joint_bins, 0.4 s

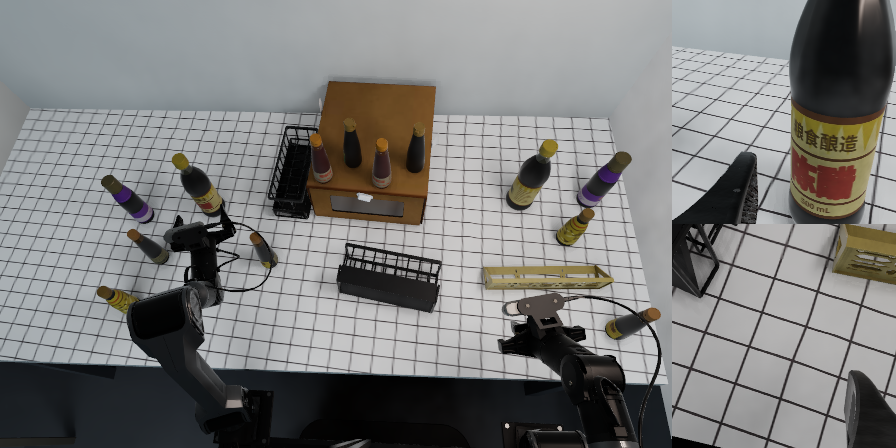R joints 6 48 -36 10 51 -13, 205 -252 178, 49 14 -86, 26 -97 -1, 24. L joints 18 110 -34 2 -61 -2, 420 465 129, 92 35 -16, 35 -94 -1, 98. Camera -6 2 1029, 42 13 -90, 11 -99 -10

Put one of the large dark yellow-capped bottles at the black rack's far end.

128 128 128 128 128 128 61 128 147 94 128 143 128 252
